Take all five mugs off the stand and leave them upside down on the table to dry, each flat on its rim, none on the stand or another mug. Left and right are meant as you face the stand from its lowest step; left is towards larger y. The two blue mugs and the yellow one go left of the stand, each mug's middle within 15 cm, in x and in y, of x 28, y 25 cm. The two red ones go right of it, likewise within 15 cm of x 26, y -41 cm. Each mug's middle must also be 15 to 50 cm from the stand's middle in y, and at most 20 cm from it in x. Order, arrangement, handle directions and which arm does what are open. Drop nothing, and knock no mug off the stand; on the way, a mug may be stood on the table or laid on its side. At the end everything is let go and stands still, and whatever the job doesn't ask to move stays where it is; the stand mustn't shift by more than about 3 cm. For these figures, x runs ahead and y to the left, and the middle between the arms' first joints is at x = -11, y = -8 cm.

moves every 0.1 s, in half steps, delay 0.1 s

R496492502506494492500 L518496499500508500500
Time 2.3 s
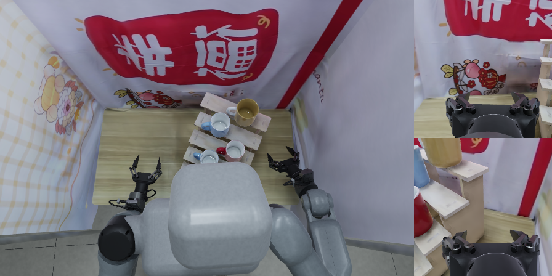C573 R574782326476564573595499532090e598715180 L440784318513529595599501486090e422730167

R492484506511488485500 L536492498500516500500
R480470505522476471500 L574484498502532500500e435496518
R471454510532466458500 L604478496502546498500e416504531
R465454508535462450500 L622472495502554498500
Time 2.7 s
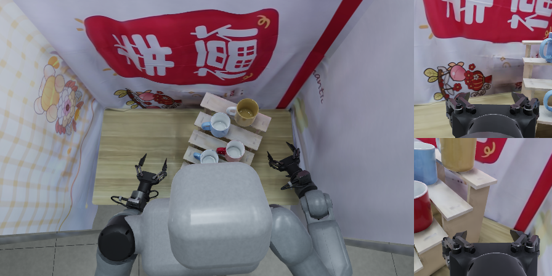C573 R571774329477554581582466546090e598711179 L457781317539528588591501460090e411732172

R463450510537460448500 L624472495504556498500
R463450510539458448500 L626470495504556498500
R467448510539458448500 L626472497502556500500
R473448512539462446500 L628468497504556498500
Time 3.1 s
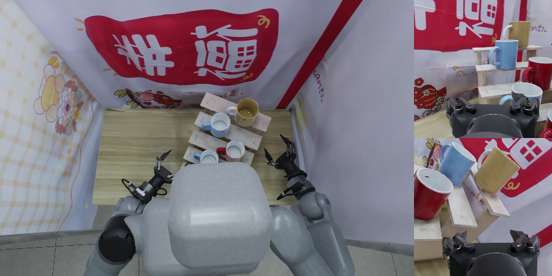C573 R564765330470540586550430551090e599709180 L479776315568527568571500429090e398741186

R477444519543464444500 L626468497504556496500
R475444523547470445500 L622474497502554498500
R479444525549476445500 L618476499504552498500
R473446524551480447500 L602484506502536498500
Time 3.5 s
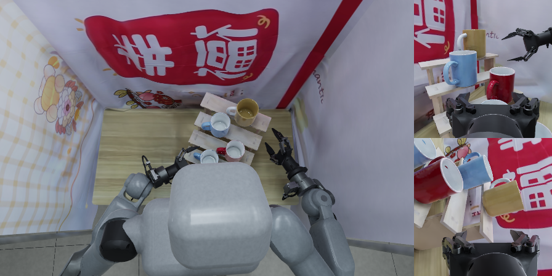C573 R559753335463523590497403523090e600714181 L507770315591525534535501406090e393759213

R471450524553482447500 L583496515502522498500
R469450524553480449500 L556502509500512500500
R471450524553480449500 L530508508
R473454524551482451500 L514504503
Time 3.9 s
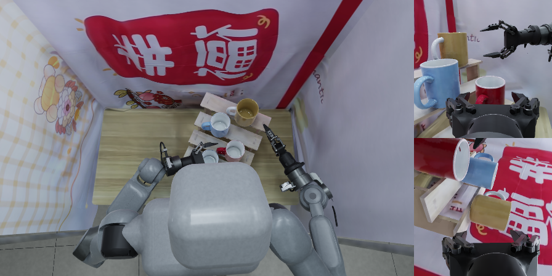C573 R554745339456506590461409487090e600722184 L516770317593525528528501404090e397766226

R471460522547484455500 L506502500
R477476517532488468500
R483488511519492481500
R492496506508496492500
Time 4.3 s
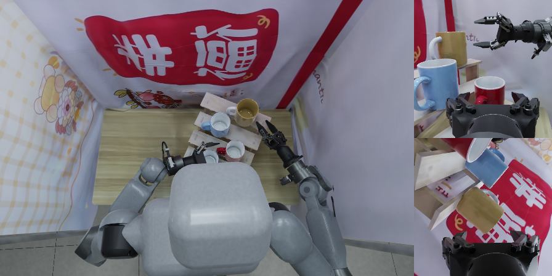C573 R551739343449496586442428462090e603727189 L517770317593525527528501404090e398767227

R496500502
hold
hold
hold
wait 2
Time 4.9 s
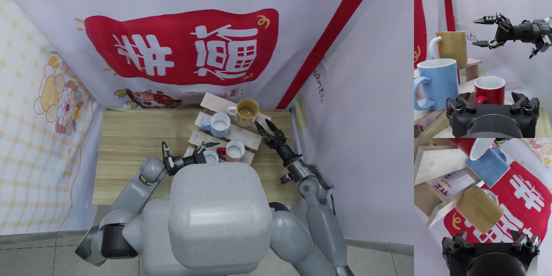C573 R550739343448495585442428461090e604727191 L517770317593525527528501404090e398768227

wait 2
L510502505
L522504509
L535506512
L543508514
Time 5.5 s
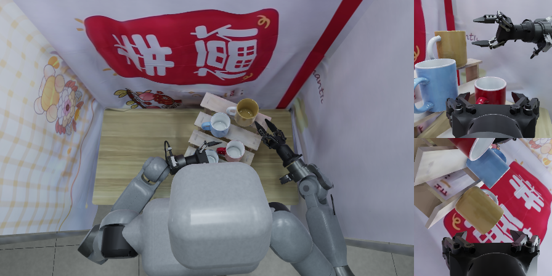C573 R550739343448495585442428461090e604727191 L521771318593525528528501404090e401770230

L547510515
L547510515
L537510510
L526506507
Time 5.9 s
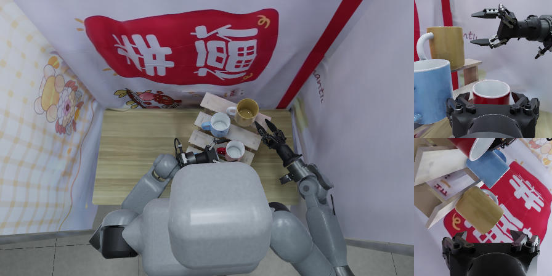C573 R550739343448495585442428461090e604727191 L530773321593524528528501404090e408774234

L512504505500500498474
L504502502500498498474
L500502500500498500483
L500502498500500500487
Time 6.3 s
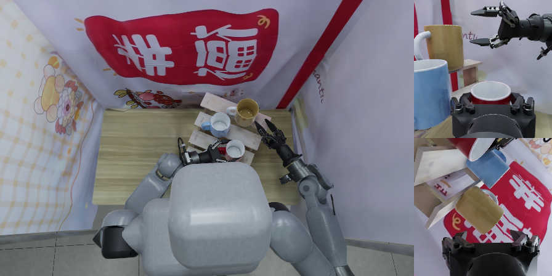C573 R550739343448495585442428461090e604727191 L532773322593524528529501404078e410775235

R490504491500496500500 L502494496500500500487
R483510483502494498500 L502486494500500500487
R462528462504486498500 L499464488498502498490
R445540445506478498500 L497444484496504494490
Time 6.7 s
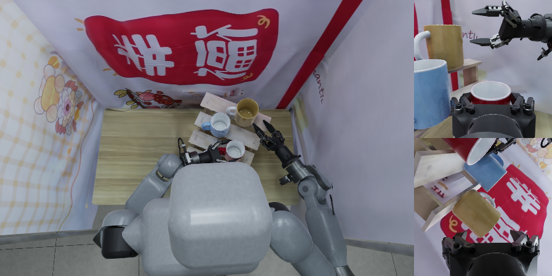C573 R544741338441492580445431453090e605726191 L532771320593525527528499404078e409774236

R436550436506476496500 L471428488489508485490
R430552430508474496500 L444426493481512481490e461484512
R426552428508472498500 L412442505473516476490e443476517
R426554428506472496500 L396456504464524472490
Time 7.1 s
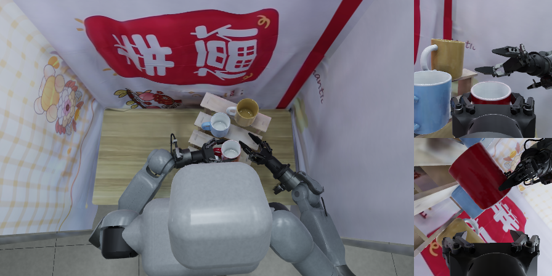C573 R532750326428489569453436440090e607725192 L522758317598515514516481403078e404772238

R426550428508470498500 L387478514457524474490
R426548430510470501500 L389484516453526473490
R429544442508476498500 L403490515457524476490e437460545
R429534452506478498500 L415494515463520480490e435456544
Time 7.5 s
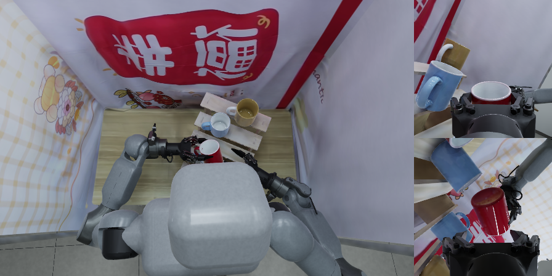C573 R517759312416486552465441427090e610727197 L500753318600495492491449414078e395767243

R437518474504484500500 L444500507475516489490
R446508497504492502500 L468500504484510493490
R464500506 L484494501494504494490e469474518
R477496509 L494496502e463468516
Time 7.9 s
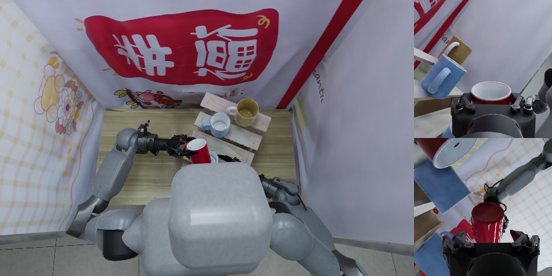C573 R506762309412484545471442423090e611732202 L492753319598487486481440423078e387761248

R492498508
R496496502 L500494496
L498492500
L498492500
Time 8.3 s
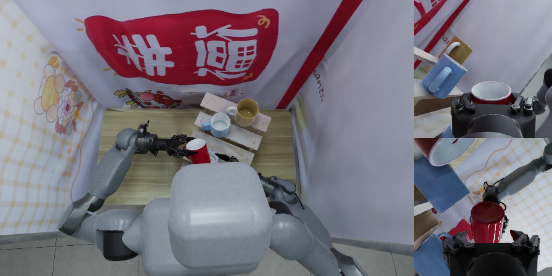C573 R505762310412484545471443423090e611734203 L492753319598487486481440423078e384758250

L498492500
L498492498
L498492498
L500494498
L500494498
L500494498
L500494498
L500494498
L500494498
L498496500
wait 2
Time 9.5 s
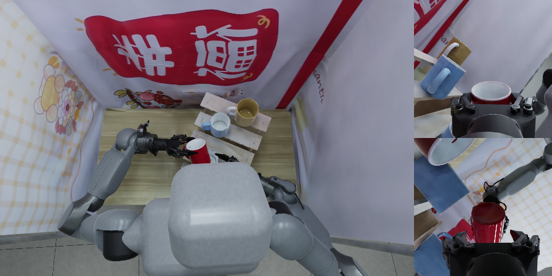C573 R504762310412484545471442424090e611735203 L492753318598487485480440423078e383758250

hold
R490500503
R478500505
R463494512 Le477476515
R455490517 Le471470518
R453486523e465552508 L502506498
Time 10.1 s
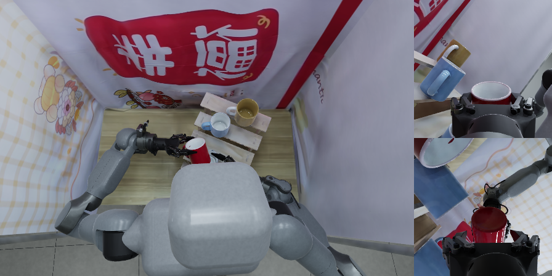C573 R497762312412485545471442424090e608740205 L491752319598487486480440422078e381756251

R452486525e456558503 L504504496
R464484526
R473486518 Le481478513
R485492509502500500474e467526490 Le477474517
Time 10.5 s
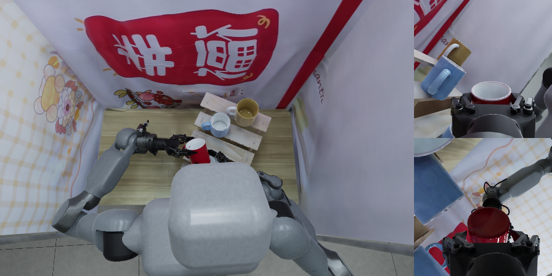C573 R490761315412485545471442424090e603747205 L492752319598486486480440422078e379754252

R496494504500500500474e463520482 L502504498
R505490510502502502481 L502502498
R506490506502502502486 L502506498
R506490506502502500486 L502508498500500502514
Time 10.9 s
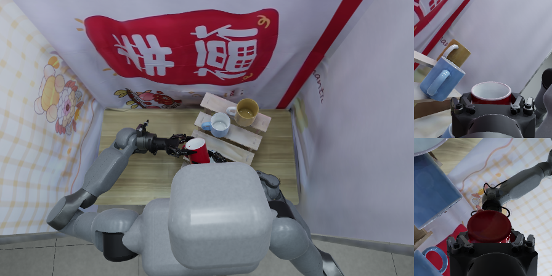C573 R489762315412485545471441424079e599750204 L491752319598486485480440422078e377751253

R506488506502502500486 L502510498500500502513
R506488506 L502510498500500502510
R506490506e484508493 L502510498e494490508
R510498501e479506485 L498508500e489486509
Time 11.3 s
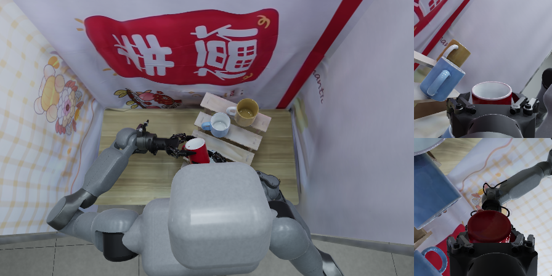C573 R489762315412486545471441424079e598749203 L492752318598486485480441422089e377751254

R512502497 L494508502
R529518486498506506490 L484508505
R543528476491508510490 L474506507
R575528480473520522490e466452426 L461504512
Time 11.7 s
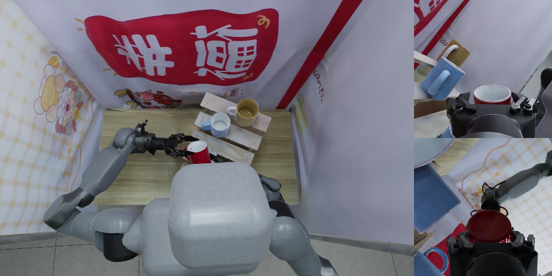C573 R492765311413483547472438427079e594746196 L488752319598486485480440422089e374747254

R603514490460530536490e457438413 L455502513502498502500e476466501
R618512495450536541490 L451502513508490504500e467458486
R624510495447536543490 L451504509512486507500
R627506493447538543490 L452498503520480509500
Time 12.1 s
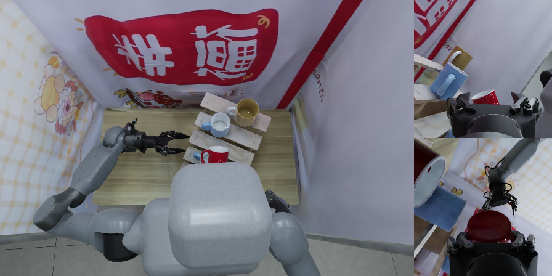C573 R513767308433480572483410459079e588732182 L478751321599488490485445418089e369739251

R627508491447538543490 L452494501526476509500
R623504491447538543490e490392457 L452492495527474510500
R623502491447536543490e504386470 L454492495527470510500
R617500487449532543490 L454492493527472512500
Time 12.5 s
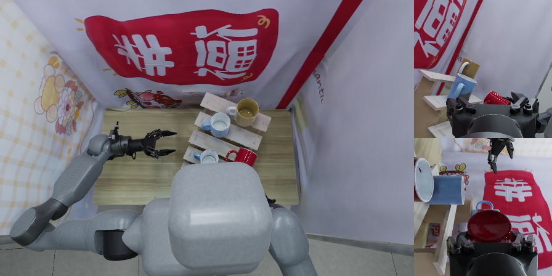C573 R538769306461496592512401501079e584712172 L468748323599494510507463407089e361722242

R621498491450534541490 L454494491527472512500
R616502499451536543490 L454494491529472512500
R610506504455536544490e531400516 L457498490527474512500
R590526533465538546490e543474520 L457498490523474513500
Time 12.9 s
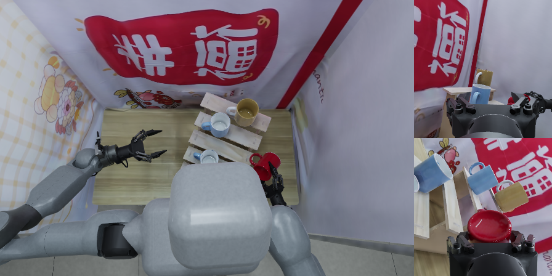C573 R562771305485522596550417527079e585696170 L458745324595496530530488405089e356694238

R569548560475540547490 L453502489521472515500e511408483
R557554585485544549490 L453500487521474519500
R549560597489546553490 L446488497527468522500e513500379
R546560603491548554490 L440482499531464524500e522504363
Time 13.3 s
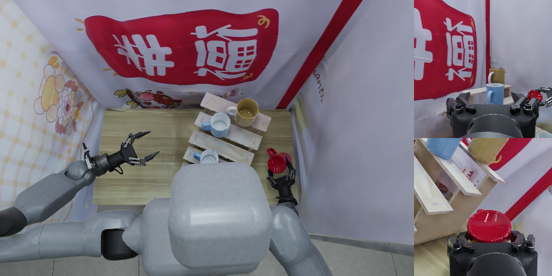C573 R577785318506540592583447517079e589708175 L449745323589502545545505411089e358678232

R550560605491550552490 L434478500535462526500e530504361
R550556607491550552490 L434478500535460526500e536504368
R554556609493550552490 L440478501531462522500e538502390
R548556599495544544490 L460484498521474515500
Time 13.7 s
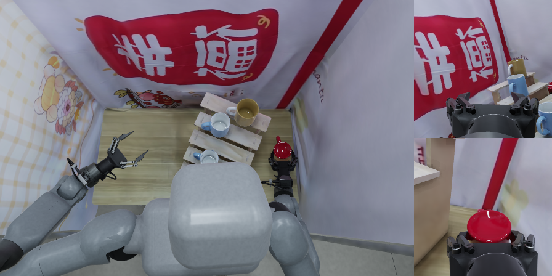C573 R588805338521558578598487484079e584742186 L436742324573504568563536431089e363677211

R545558587498538536490 L472490498515482513500
R533554556501522520490e496564564 L482496499510488509500
R524548531504510506490e522522539 L488500497504492504500e514518465
R507544510 L494502498e512524469
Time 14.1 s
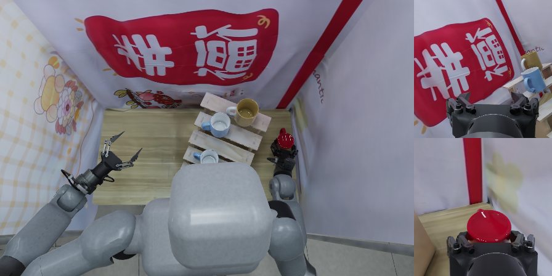C573 R593816346524562575595500470079e580757197 L432740323567504574565543438089e366678204

R502534506
R502524504
R500526496 L498506500
R500526492e514498505 L498506500e505518486
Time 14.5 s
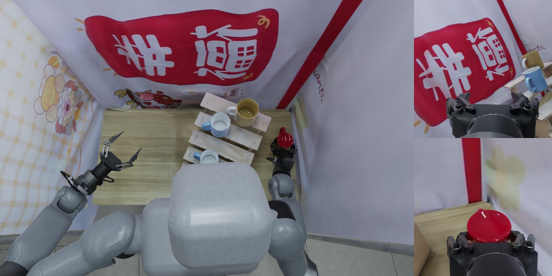C573 R594817349524560577595500470079e581758199 L432740323567503574566544439089e368680200

R499526490494500502490e514496505 Le505518486
R499526490494500502490
R499524488494500502490
R499524488494500502490
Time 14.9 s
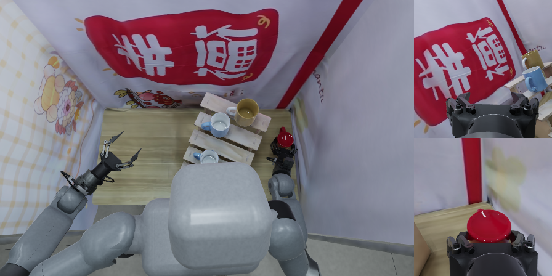C573 R594817349524559577595500470079e583757199 L432740323567504574566543439089e368682199

R499524488494500502490
R499524488494500502490
R499526488494500502490
R499524488494500502490
R499524488494500502490
R499524488494500502490
R499524488494500502490
R499526488494500502490
R499516488494500502514
R499506488494500502512
R500500492496500500509
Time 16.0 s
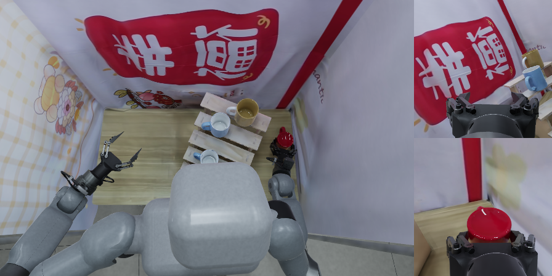C573 R593819347523562575596500470086e583757199 L432740323567504574566543439089e368682199

R504494500
R506488496
R504480492
R503456482
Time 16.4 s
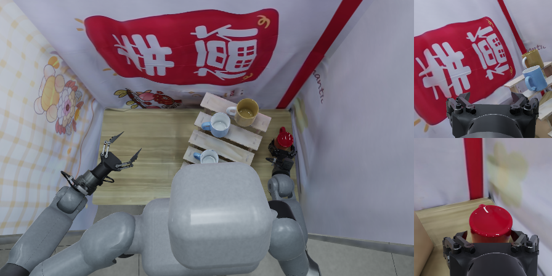C573 R591817347523562575596500471088e583755197 L432740323567504574566543439089e368682199

R505438474
R500422472502496498500e530448466
R491416473502488498500e546432465
R477402479504468496500
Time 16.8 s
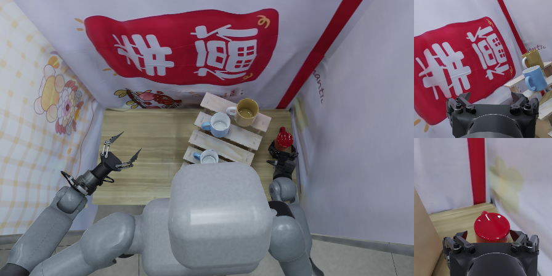C573 R587801341515562577598502479088e590743191 L432740323567504574566543439089e368682199

R465394484506452496500
R465392484504444494500
R461390484504442492500
R461390490514448495500
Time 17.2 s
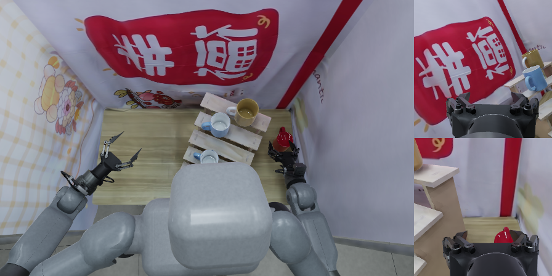C573 R575779337482557580598502520088e600724185 L432740323567504574566543439089e368682199

R456394495522456501500e521430491
R454402499532470508500
R452404505541480514500
R446408503543484520500
